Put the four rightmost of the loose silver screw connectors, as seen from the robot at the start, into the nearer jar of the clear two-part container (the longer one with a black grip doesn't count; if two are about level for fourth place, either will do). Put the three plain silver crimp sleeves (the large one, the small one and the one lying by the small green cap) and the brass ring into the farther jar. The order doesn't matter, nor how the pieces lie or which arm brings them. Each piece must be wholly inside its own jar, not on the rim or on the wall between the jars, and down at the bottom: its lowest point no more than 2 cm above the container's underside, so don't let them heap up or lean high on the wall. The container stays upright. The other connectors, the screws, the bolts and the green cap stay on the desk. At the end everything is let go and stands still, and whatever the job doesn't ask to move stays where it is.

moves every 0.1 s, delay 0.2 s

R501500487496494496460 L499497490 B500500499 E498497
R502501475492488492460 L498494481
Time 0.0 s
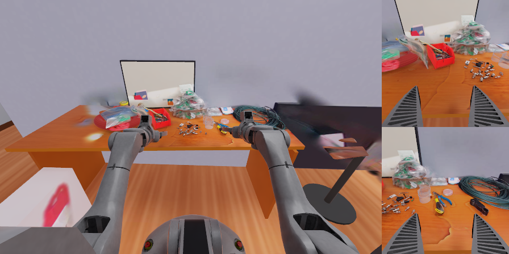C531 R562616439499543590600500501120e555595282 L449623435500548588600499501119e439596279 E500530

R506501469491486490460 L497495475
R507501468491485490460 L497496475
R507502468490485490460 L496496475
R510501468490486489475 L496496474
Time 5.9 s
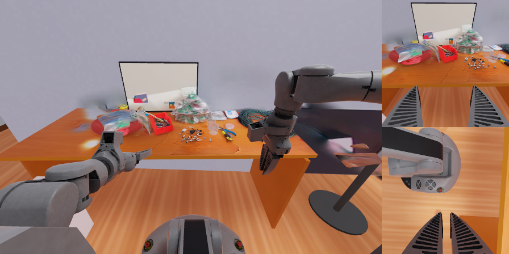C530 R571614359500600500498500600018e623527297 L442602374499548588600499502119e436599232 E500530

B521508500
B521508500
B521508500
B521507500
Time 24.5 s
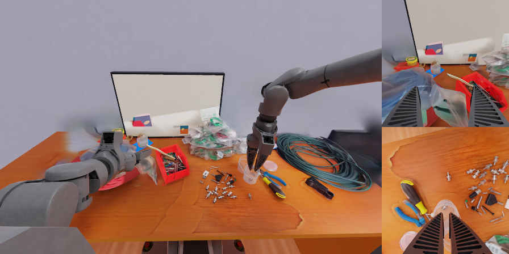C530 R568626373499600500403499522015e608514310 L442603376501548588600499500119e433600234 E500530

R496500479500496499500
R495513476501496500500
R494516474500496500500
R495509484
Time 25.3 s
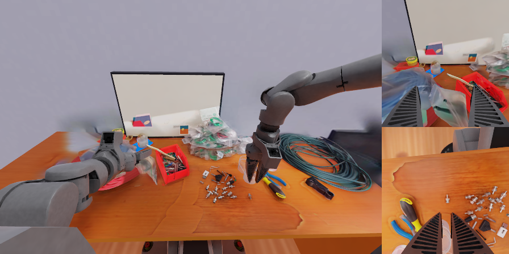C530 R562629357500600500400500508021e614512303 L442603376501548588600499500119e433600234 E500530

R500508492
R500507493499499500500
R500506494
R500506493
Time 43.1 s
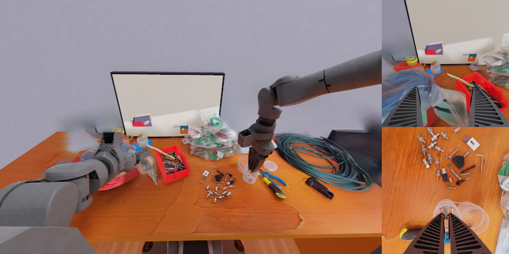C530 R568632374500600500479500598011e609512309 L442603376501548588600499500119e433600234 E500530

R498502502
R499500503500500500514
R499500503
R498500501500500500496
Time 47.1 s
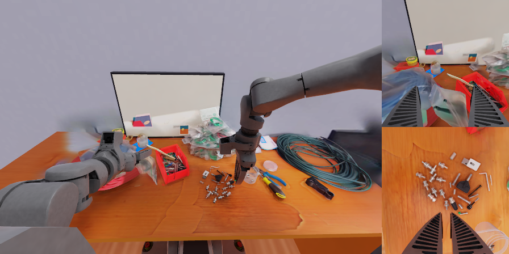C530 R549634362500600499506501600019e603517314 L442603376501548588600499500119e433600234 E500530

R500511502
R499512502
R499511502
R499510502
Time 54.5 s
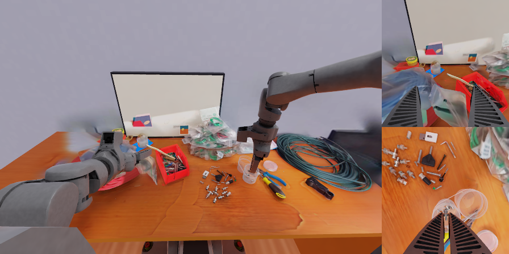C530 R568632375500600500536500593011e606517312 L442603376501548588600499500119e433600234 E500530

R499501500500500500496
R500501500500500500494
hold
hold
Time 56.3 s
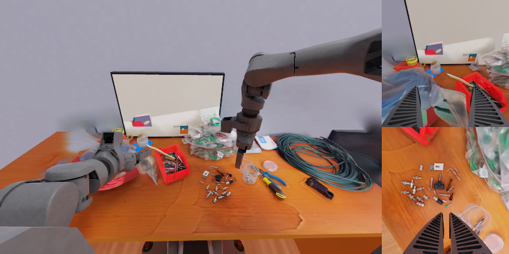C530 R547621373500600499549500587014e594515319 L442603376501548588600499500119e433600234 E500530

R472512494499504499500
R470515493499504499500e474504510
R472515493499503499500e476498508
R470510500501503500500
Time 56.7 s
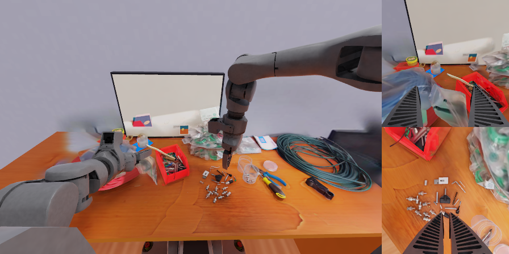C530 R534626371500600499555501584014e585518324 L442603376501548588600499500119e433600234 E500530

R468509501501504500500
R471512497500503500500
R482508497e484491503
R485506498500501500500e486486502
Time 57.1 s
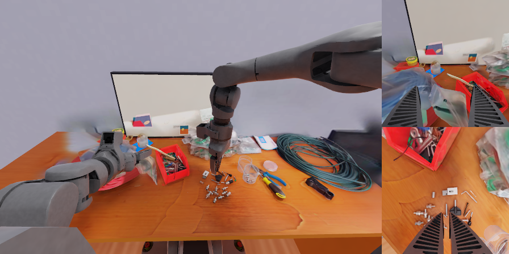C530 R523629370500600500559500581014e577518326 L442603376501548588600499500119e433600234 E500530

R482500503501502500500
R483502503
R489504501
R491505498500501500500e491491500
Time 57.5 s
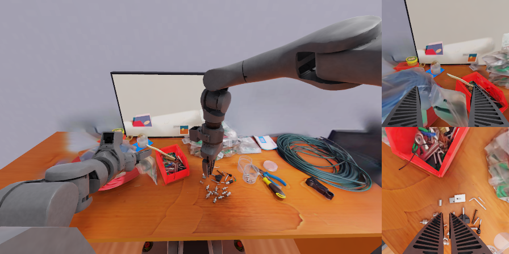C530 R518631370500600500561500580014e571517327 L442603376501548588600499500119e433600234 E500530

R493504498e492488500
R490499503
R491500501501501501500
R493502499
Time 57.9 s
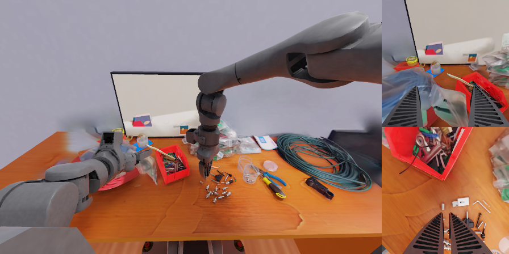C530 R514633369500600500561500579014e567515328 L442603376501548588600499500119e433600234 E500530

R496502500e492493500
R497502499e492493500
R496498502
R498498501
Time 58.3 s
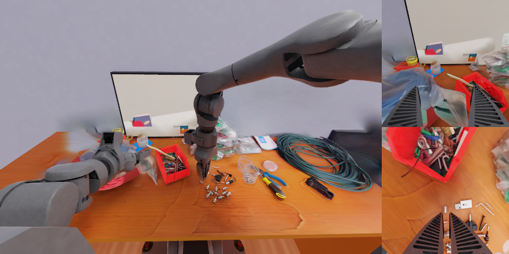C530 R512634369500600500562500578014e566514328 L442603376501548588600499500119e433600234 E500530

hold
hold
hold
hold
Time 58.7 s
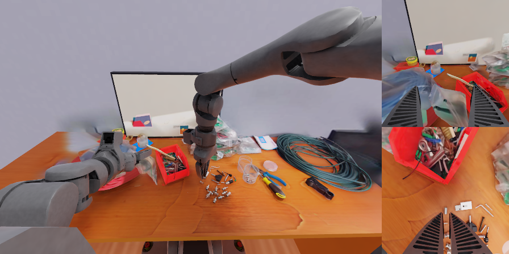C530 R512634369500600500562500578014e565514328 L442603376501548588600499500119e433600234 E500530

hold
R500507500
R500514500
R501518499
R501519499
R501516499
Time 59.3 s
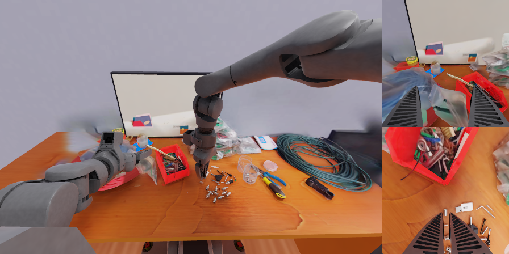C530 R512637369500600500562500578014e565515328 L442603376501548588600499500119e433600234 E500530

R501514499
R501510500e495502500
R501507499e495499500
R499502500
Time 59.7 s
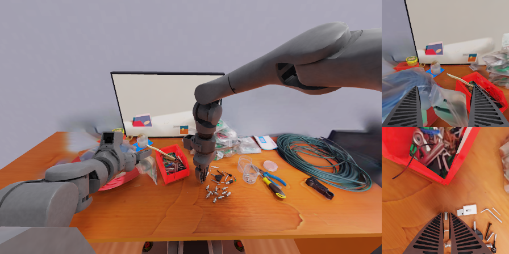C530 R512642369500600500562500578014e564518328 L442603376501548588600499500119e433600234 E500530

hold
hold
hold
R500501500499500500495
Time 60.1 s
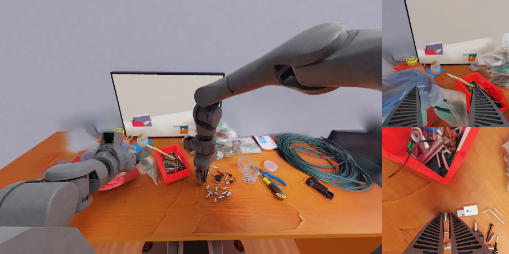C530 R512643369500600500562500578014e563518328 L442603376501548588600499500119e433600234 E500530

R500501500499500500495
R502501500500500499495
R502501498500500499495
R501501499500500499495
R501501499500500500495
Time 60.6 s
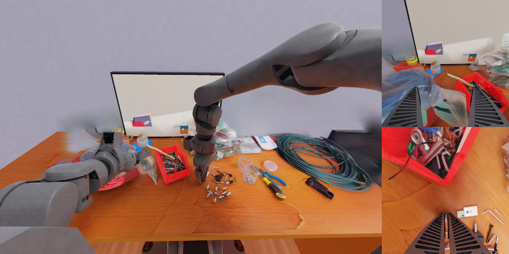C530 R512643370500600500563500578007e563518328 L442603376501548588600499500119e433600234 E500530

R501501499500500500507
R503491500
R506480501
R520473508499497500500
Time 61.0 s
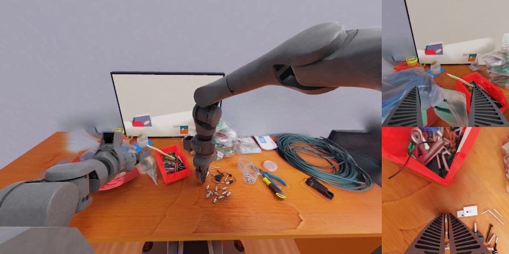C530 R512643369500600501562500578007e564517328 L442603376501548588600499500119e433600234 E500530

R530471513499494501500
R535475516500494500500
R534479514500495500500
R528483512500495500500
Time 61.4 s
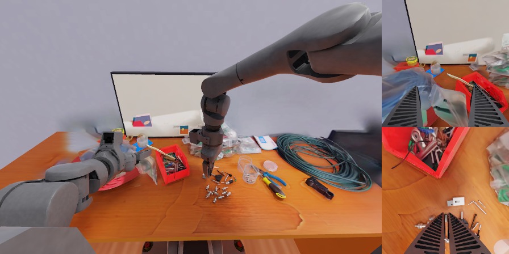C530 R522633373500600500556500583007e570511327 L442603376501548588600499500119e433600234 E500530

R527485513501495501500
R529485514501495501500
R527486513500496500500
R527489513500495500500
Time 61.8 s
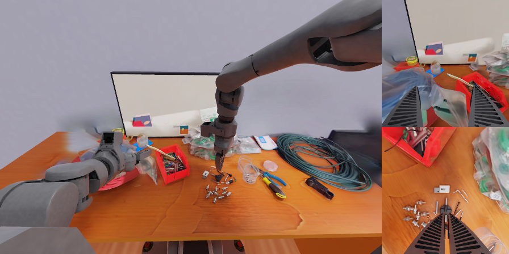C530 R533628377500600500550500587007e576506325 L442603376501548588600499500119e433600234 E500530

R530492515500494501500
R528494513500495501500
R527495513501495501500
R529497514501495501500
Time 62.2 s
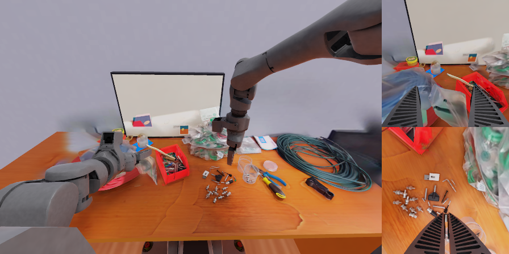C530 R546625382500600499542501591007e583503323 L442603376501548588600499500119e433600234 E500530

R528498513500496500500e514506496
R516497509e509506498
R512500505500498501500
R514500506
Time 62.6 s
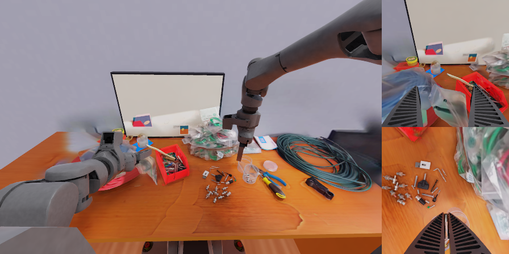C530 R556624386501600500537500593007e587503321 L442603376501548588600499500119e433600234 E500530

R516500506500498500500
R512499506
R510500504500498500500
R509500504
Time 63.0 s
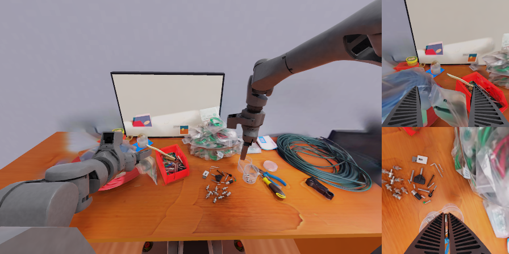C530 R561624388500600500534500594007e590504320 L442603376501548588600499500119e433600234 E500530

R509500503
R508500503499499500500
R508500502
R508500503
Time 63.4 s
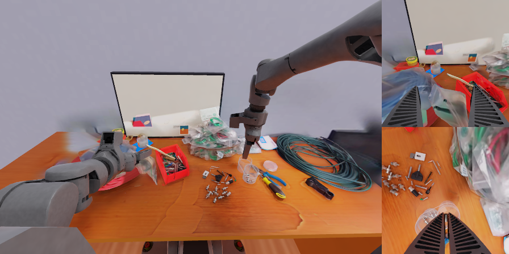C530 R564624389500600500532500595007e590504320 L442603376501548588600499500119e433600234 E500530

R505500501
R503501500
R502501500
R502500500
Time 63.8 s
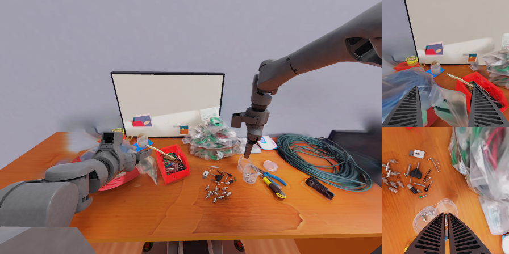C530 R565624390500600500531500595007e591505320 L442603376501548588600499500119e433600234 E500530

R502500500
R502500500
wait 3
R501510501
R501519501
R500521501
R498518501
R497512502
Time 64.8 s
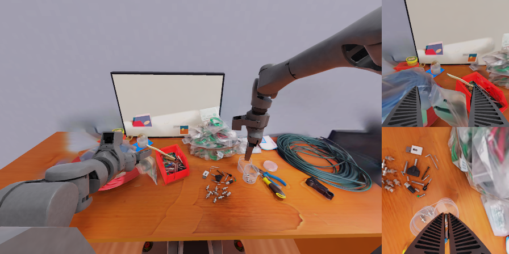C530 R567630390500600499532501595007e591508320 L442603376501548588600499500119e433600234 E500530

R497508501
R497504502
R497502502
R497500502501499500514
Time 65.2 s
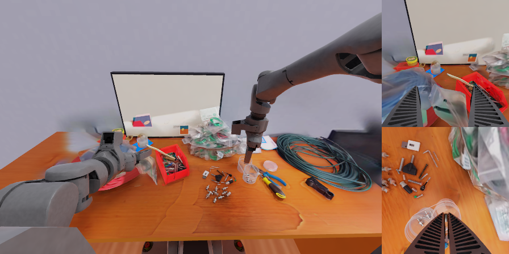C530 R567633390500600499532501595007e590510321 L442603376501548588600499500119e433600234 E500530

R497499502501499500505
R497499502
R498499502
R499499502
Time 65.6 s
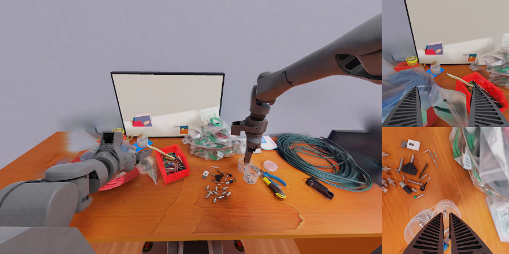C530 R566634390500600499532501595014e590511321 L442603376501548588600499500119e433600234 E500530

hold
hold
R499485500500502500500
R498470500500504500500
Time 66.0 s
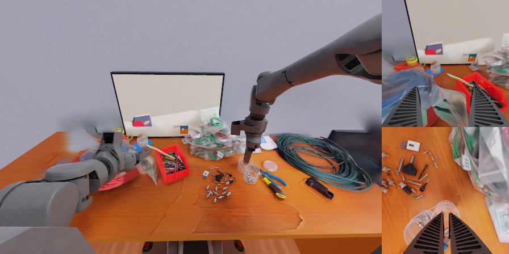C530 R566634390500600500531500595012e590509321 L442603376501548588600499500119e433600234 E500530

R485466490500506500500
R474470480500506500500
R471486477500505500500e501492497
R473501479500505500500e501504501
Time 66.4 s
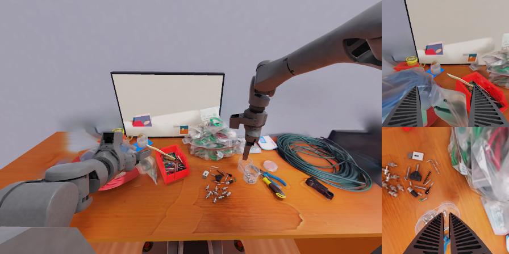C530 R560622387500600500537500593012e590505320 L442603376501548588600499500119e433600234 E500530

R479511476498505500500
R479517476498504500500
R478519478499504500500
R480519478498503499500
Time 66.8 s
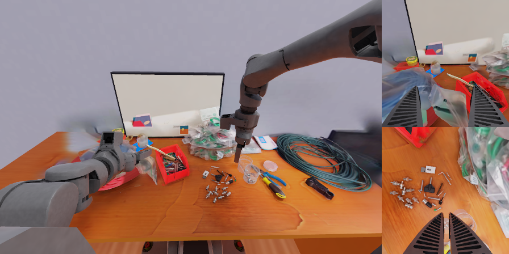C530 R549623380500600501542499591012e589504320 L442603376501548588600499500119e433600234 E500530

R489513484
R490512487499502500500
R489511488
R491511487498502500500
